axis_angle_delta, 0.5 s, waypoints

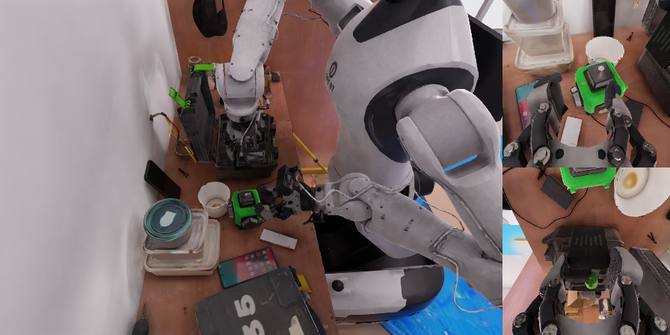R 346 20 191, 0 0 -100, 100 3 0, 54. L 304 155 140, 93 -21 -30, -22 -98 0, 53. Camera 357 592 790, -4 -65 -76, -100 6 0

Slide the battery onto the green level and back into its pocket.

right position: 0.1 2.6 -0.4; rotation: 0.03 -0.11 0.99 4.5; gripper: 4.4
left position: 0.0 0.0 0.0; gripper: 5.3
